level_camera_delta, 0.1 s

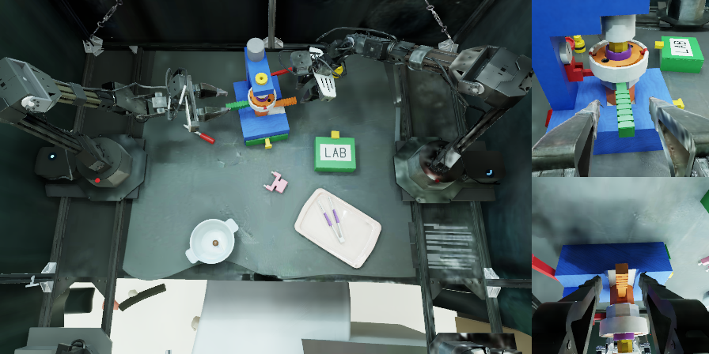R 111 877 499, -51 85 -14, 20 -5 -98, 39. L -103 838 450, 96 19 19, 19 1 -98, 40. Camera 983, 1 96 27, 100 -1 0

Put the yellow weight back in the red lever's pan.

R520492523503502495501 L481495498499499501501
